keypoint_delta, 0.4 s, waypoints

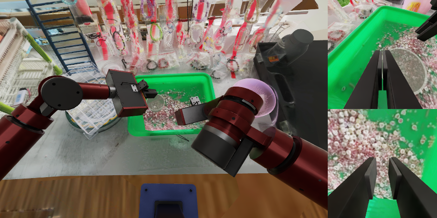R 105 457 184, -8 95 30, 97 0 25, 17. L -44 424 255, 73 60 33, 41 0 -91, 1. Camera 479, 0 91 41, 100 0 0

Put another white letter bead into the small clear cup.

R500500500515501503485501496 L500500501498501502501501494
